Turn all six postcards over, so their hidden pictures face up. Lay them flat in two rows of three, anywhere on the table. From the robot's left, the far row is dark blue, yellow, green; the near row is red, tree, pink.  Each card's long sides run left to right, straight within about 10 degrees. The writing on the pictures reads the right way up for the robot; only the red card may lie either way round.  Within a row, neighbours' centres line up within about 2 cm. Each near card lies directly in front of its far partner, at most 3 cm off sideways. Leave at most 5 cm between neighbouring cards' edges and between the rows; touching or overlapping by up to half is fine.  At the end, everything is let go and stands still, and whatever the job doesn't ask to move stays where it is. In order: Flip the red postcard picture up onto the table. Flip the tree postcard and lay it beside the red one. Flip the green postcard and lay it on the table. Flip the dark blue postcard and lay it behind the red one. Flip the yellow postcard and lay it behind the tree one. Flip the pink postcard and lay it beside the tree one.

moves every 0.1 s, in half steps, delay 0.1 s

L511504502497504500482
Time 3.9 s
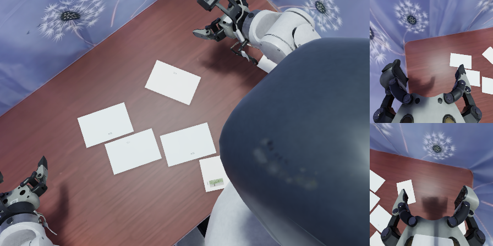C580 R512716363438559552562496578121e602710280 L402711267463557573589499546121e491706190

L520510504495510503482
L542518507490518505488
L557524511486522507500
L564528512485524505500e503492452
L564530512485524505500e497490446
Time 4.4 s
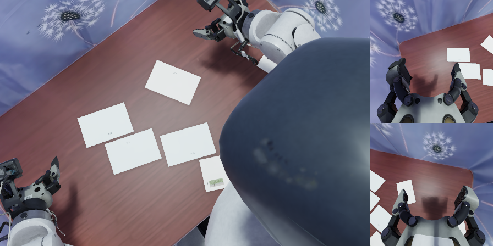C580 R512716363438559552562496578121e602710280 L411714269471561573594505534103e492706186

L563530510483524507500
L564528512485524508500
L563528510486524507500
L564528512485524505500e482486457
L562528512485522505500e473482455
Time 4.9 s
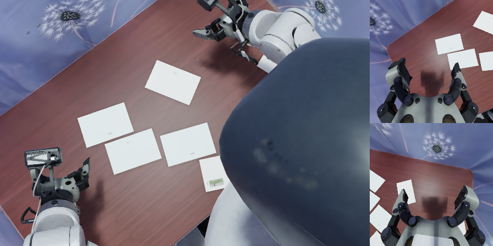C580 R512716363438559552562496578121e602710280 L426722272482569570598514512103e493704178

L563530510485524508500
L564530512486524507500
L566528513485524505500
L563528510485524505500e465486480
L563526513486526507500e456484477
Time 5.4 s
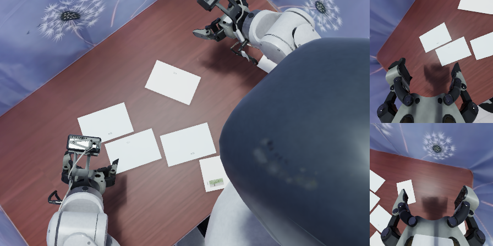C580 R512716363438559552562496578121e602710280 L441729274491577563598519492103e489702172

L562528512485526508500
L560526513486524507500
L560526513486524507500e466494505
L560528513486524507500e459492507
L560530510485524508500
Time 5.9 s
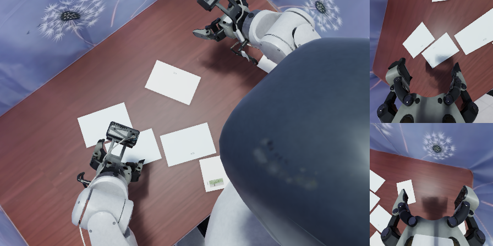C580 R512716363438559552562496578121e602710280 L458736278500585553592522466103e481700171

L560530510486524507500
L560530513486524507500e468500528
L560530513485524505500e462498534
L555528511485524508500
L550526512486524507500
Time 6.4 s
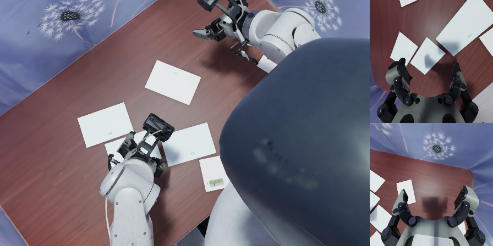C580 R512716363438559552562496578121e602710280 L473744280504591540581521445103e473700177

L548524513488524505500e466496542
L542522510486524507500e455490545
L530520505485524508500
L529518507486524507500
L527516508486524507500e466488550
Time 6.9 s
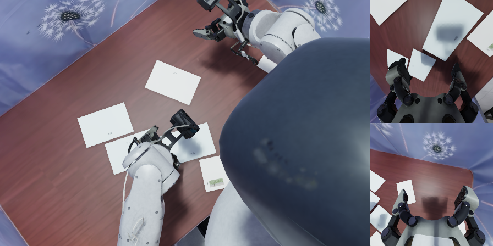C580 R512716363438559552562496578121e602710280 L484750282506596527566516427103e467699188

L525514508486524507500e458482554
L512512505486524509500
L513512503486522507500
L509506505493514505500e456470541
L503504505492514506500e464472540
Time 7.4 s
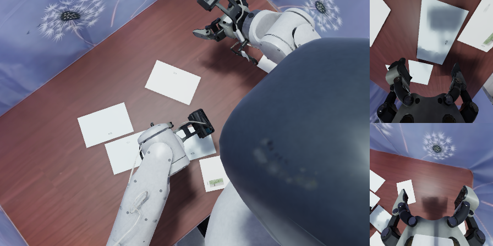C580 R512716363438559552562496578121e602710280 L490754283506599514550509414103e459695200

L501508501488520508500
L502506504492514506500
L504506504492514506500
L506508502488520505500e475466553
L502508504489520506500
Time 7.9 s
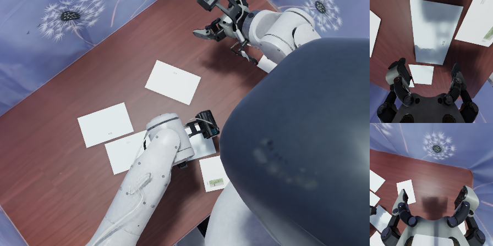C580 R512716363438559552562496578121e602710280 L492756283504600504537503407103e454690210

L499508504492518506500
L503504500495510503500e490482526
Le490484515
L497498503
hold
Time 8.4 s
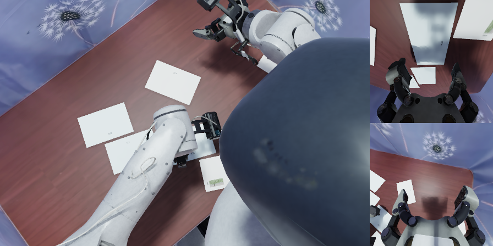C580 R512716363438559552562496578121e602710280 L492757283501600499527499404103e451685217

hold
R499502489494498500481 L500520503
R501502477489496504481 L502538507
R503502460482494508489 L504540501e497490516
R505506443475492507500 L505532497e488480519
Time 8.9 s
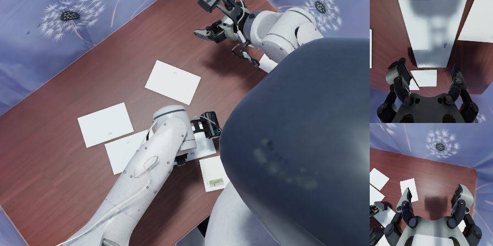C580 R512716360435560547560502580104e603710279 L492762284501600499528499404103e452686218

R505506437473490506500 L494518500
R503504439475490507500 L497512500
R505506440475492507500 L501504501
R506506439474492509500e529494488 Le481470521
R505506437474490509500e537490495 L501500501500502500474e479464524
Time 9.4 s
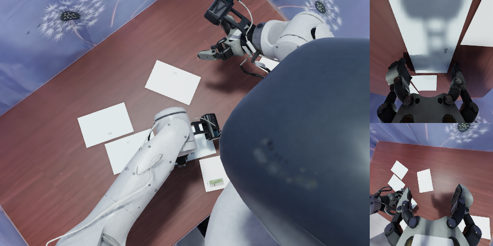C580 R512718344428564525551526582103e604710274 L493766284501600499528499404103e450683220

R510510440476490506500 L492498503500504503474
R509508439475490504500 L497500500501502501484
R506506439473490506500e535488496 L501502496500500500494
R505506440474492509500e547484501 L501498496499500499494e488476513
R509512439476490506500 L500492497500500500494e484470518
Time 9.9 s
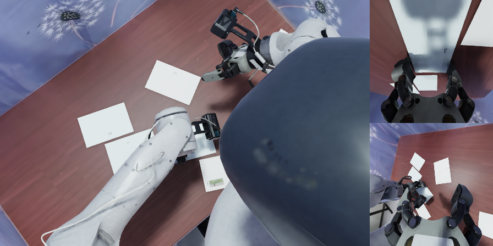C580 R513718327421561503541549577103e612708272 L492765284501600500527499404084e448679222

R509510436475490504500 L497480500507506501504
R507508437473490506500e537484498 L499470504514508496500
R505506437472490507500e546480503 L496466504525512493500
R509514436475490504500 L495464506532516491500
R506512439475490504500 L497464503532518491500
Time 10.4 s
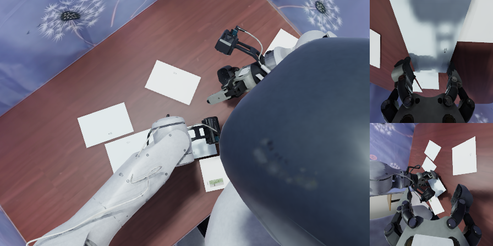C580 R514720311418554481530569566103e620704270 L493760285505599512520511403084e442674218

R505508440473490506500e530484500 L501466501532520491500
R502506446472490507500e533484511 L501468499531520490500
R508512451475488504500 L500470497529518491500
R506510457475490507500 L500470500531516490500
R505506461473490506500 L503468500531518490500
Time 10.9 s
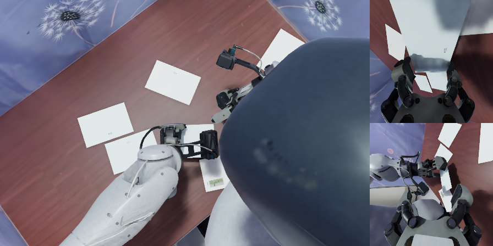C580 R514721298417543464520583552103e625702270 L492752287516592537507536407084e436669204

R504506466473490506500e519492527 L500468500531518490500
R501504472474490509500e522490538 L500468503532518491500
R506510476475488504500 L499468504531518492500
R503506479475490504500 L500468503529518491500
R500502482475490507500 L500468506532518491500
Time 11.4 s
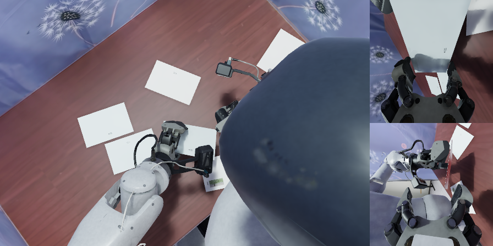C580 R515721289419524446509595529103e627701274 L494742289533573560497564423084e432663190

R500502482474490509500e505498539 L499470504532518491500
R499502486474490509500e507494549 L499474504529518491500
R505510486476488503500 L499474504529518491500
R502506489480490504500 L500472506532520491500e505506486
R501502490482492505500e498498533 L502474504531520492500e506510490
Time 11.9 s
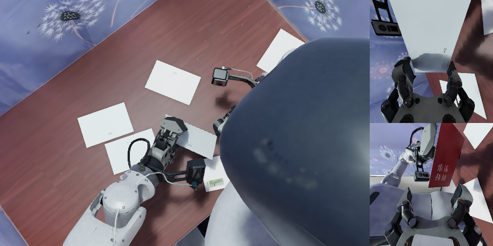C580 R516721285424505436501600507103e626701281 L494733291550549571492584447084e432661185

R497500495489496504500e509490538 L502474507529518491500
R501508499 L503472508529516491500
L503484505518510495500
Re513488522 L504488504515510495500
Re514486526 L507480507518514495500
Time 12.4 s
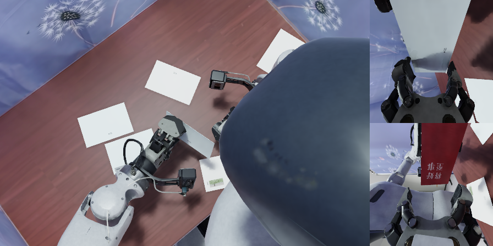C580 R515721284425499434499600500103e626700286 L495727293561528574493595469083e433664184

R504504498 L505484507517512496500
L504486504514508496500
L506490502517510496500
Re511488523 L509486502521514494500
Re513486525 L506488502521514494500
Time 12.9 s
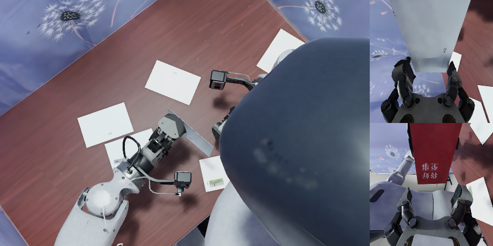C580 R515721284425499434499600500103e628699289 L496723294569514571496599485083e434667188

L503490503521512494500
L503494503520512496500
L504498501510508498500
hold
L503496497
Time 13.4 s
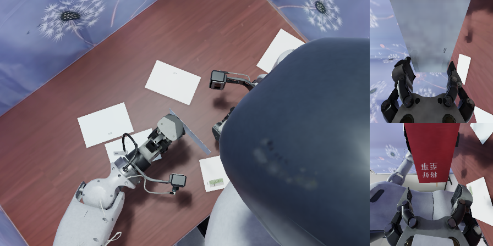C580 R516722284425499433499600500103e629698291 L496722295574501567499600499083e436671192

L503496497
L501498499
L501498499
hold
hold
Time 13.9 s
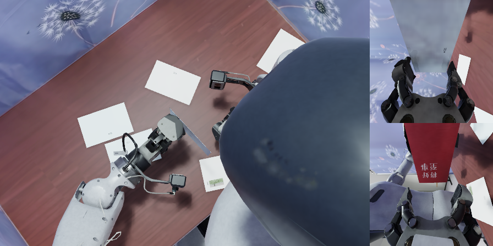C580 R516722284425499434499600500103e629698292 L497722295575501566499600499083e436670192

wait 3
R491500492
R482500484501500501500
R476498479
R476496479501500501500
R475496477
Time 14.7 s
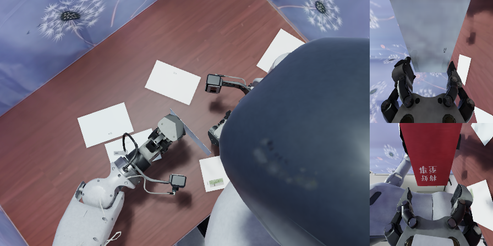C580 R512722281425500434499600501103e627699291 L497721295575501566499600499083e436670192

R473496476
R478496480
R485496487
R491498492499500501489 Le505510494
R494500495500500500489 Le507510493
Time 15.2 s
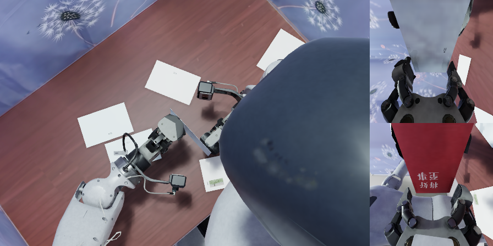C580 R508722277425500434498600502103e625701289 L497721295575501566499600499083e436670192

R497500497500500500478
R500498500500500500484
R499498499500500500489
R499498499500500500489
R500500500500500500489 L500502500500500500520
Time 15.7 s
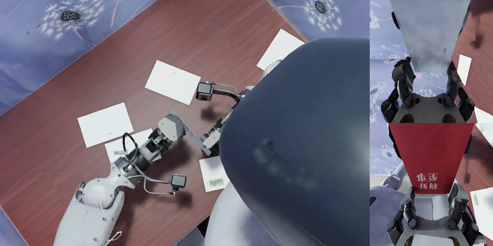C580 R507722276425500434498600502089e624701289 L497721295575501566499600500083e436671191

L500502500500500500520
R503500503 L493500496500500500514
R506502505 L487500491
R501514496506496500490 L467502477
R495526485514492499490 L454502467499498501500
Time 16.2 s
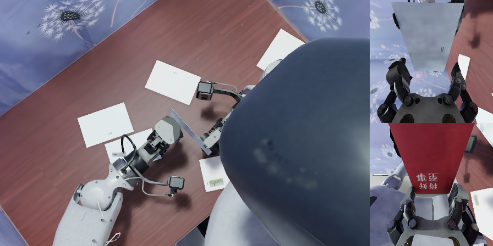C580 R507722277426500433498600503089e624701290 L495721293576501566499600499102e436671190

R490526478523484499490 L445506465497494503500e500488457
R487522478528478498490 L447502466497494503500e502490456
R485518481533476499490 L450504466497494503500
R483518480534478498490 L450504466497494503500
R482518478533478499490 L450504466496494502500
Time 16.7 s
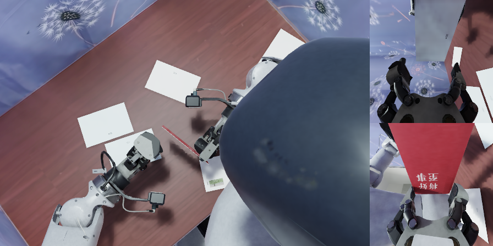C580 R505729271438519424498597526089e618703295 L482722284573505568497600497102e436667181

R483516477531476498490 L446506468495494503500
R483518480531476498490 L446506468496494504500
R483516480533476499490e456498544 L446506468498494506500
R483518480533476499490e455494545 L446504468497494503500e507492471
R485520481534476498490 L446504468497494503500e508496473
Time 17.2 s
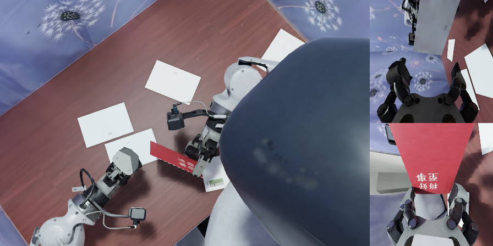C580 R501734266455543422491585552089e607704303 L469724275570510571494600493102e435662175

R485522481534476498490 L446508468496494504500
R483518477533476499490 L446508468496494504500
R483518480531476498490e441488539 L447506469497494503500
R483520480531476498490e439482542 L448506468497494503500
R484524485535476499490 L453506472496494504500
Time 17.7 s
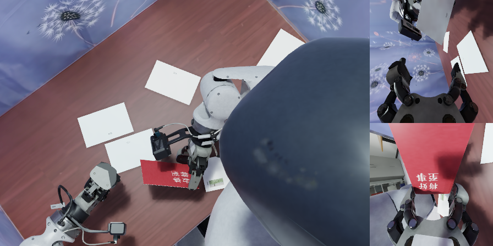C580 R498740261472566431480567572088e593703311 L456726267566514574492599489102e436660170

R485522481533476499490 L457506476496494504500
R486522480531476498490 L463504481497494503500e506500484
R485524481532476497490e425472527 L466504481497494503500e509500484
R485524481533476499490e420464530 L471504482496494504500
R485526490535474499490 L474504485496494504500
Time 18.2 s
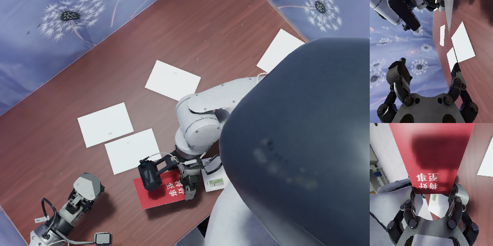C580 R495747256486585449465544583088e576699315 L447727261562518576489598485102e437658166

R487526488534476498490 L477502487497494503500
R486526485534476498490e419466498 L478502489497494503500
R489528485532476497490e418458499 L481502491496494504500
R487528491534476498490 L484502491496494504500
R487528494535476499490 L488500492497494503500
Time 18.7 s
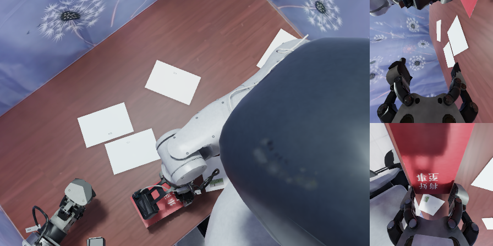C580 R492754253497597475447520583088e558691315 L441728258557523579486597481102e438656164

R492526491531478498490e430464476 L490502494496496502500
R495516493520486499490e446460492 L494502495
R492514503516488500490 L494500498499498501500
R495516503516490500490 L494500498
R499516499514490499490 L494500498499498501500
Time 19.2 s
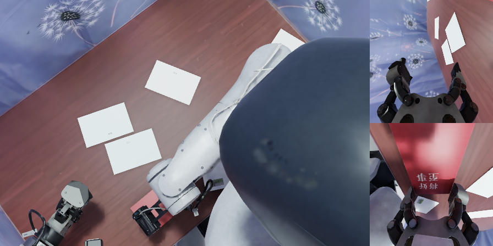C580 R491759252500600495436503577088e544684311 L439728257555526579486597478102e438654163

R499514499507494498490e469468496
R497514500e472464505 Le507506493
R492510512 Le507506493
R498508506
R499506501
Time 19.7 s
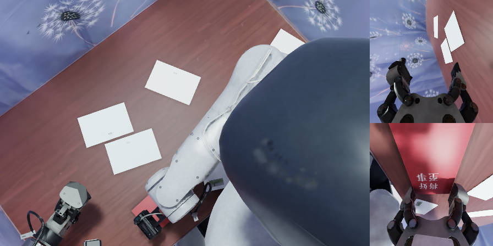C580 R490762252501600500433501574088e539679309 L439729256554527580485596477102e438654162

R500506500500500500515e486480504
R500506500500500500515e483476504
R495502509503500503511
R496500504
hold
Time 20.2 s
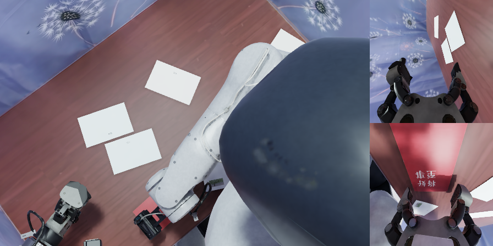C580 R490763252500600500433501574102e537677309 L439728256554527580485596478102e438655162

hold
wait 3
R501492501
R503482503e489476509
R513468506500504500500e491466522
R519458514501506501500
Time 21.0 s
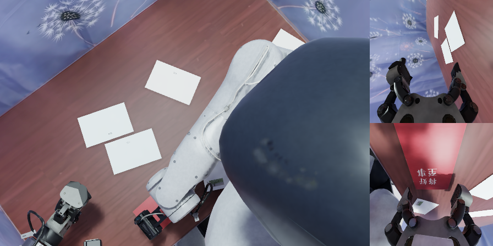C580 R491761252500600499434501575102e537674311 L439728256554527580485596478102e439655162

R534462519501510499500
R538468523500514500500
R544478523500514500500e515470540
R548482524499514499500e515468540
R544490528500514500500
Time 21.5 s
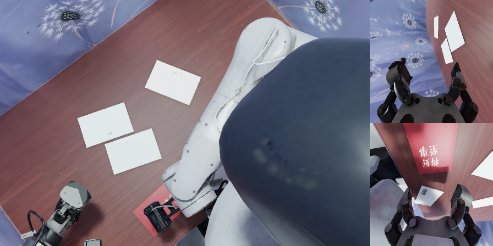C580 R500753256500600499443501582102e540669320 L439728256554527580485596478102e439655162

R541494526500516500500
R539498519501516499500
R535500518500514500500e516486522
R532504515500514500500e513486519
R527504518501514499500
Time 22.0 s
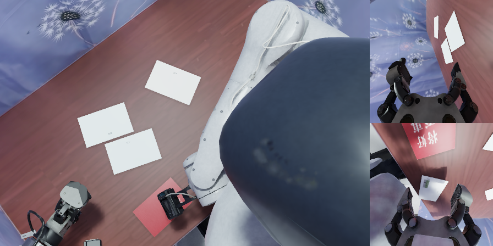C580 R509752260500600499454501589102e544666326 L439728256554527580485596478102e439655162

R525504511499516499500
R522506509500516500500
R516504503499508499500
R513506503499508499500
R512506505500512500500
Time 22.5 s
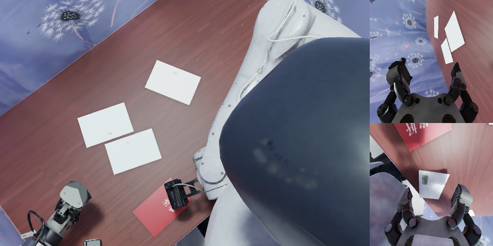C580 R514753263500600500465500594102e549666329 L439728256554527580485596478102e439655162

R511506502499510499500
R510506501499510499500
R510508501500514500500
R508510499500514500500
R506510500499510499500
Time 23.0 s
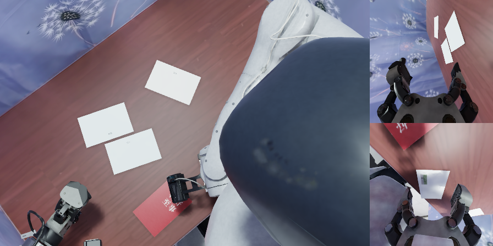C580 R516755264500600501476499597102e551668330 L439728256554527580485596478102e439655162

R503506500
hold
hold
hold
R500522500500504500500
R500542500
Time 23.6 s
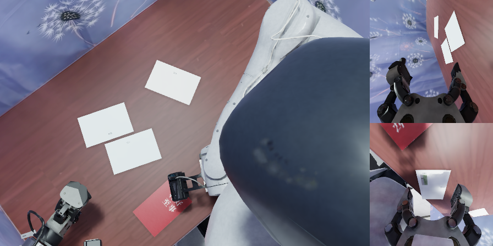C580 R516756264500600500479500598102e552670330 L439728256554527580485596478102e439655162

R504544501
R506534500
R503522500
R503514497e512520495
R501506499e512518495 L506498502
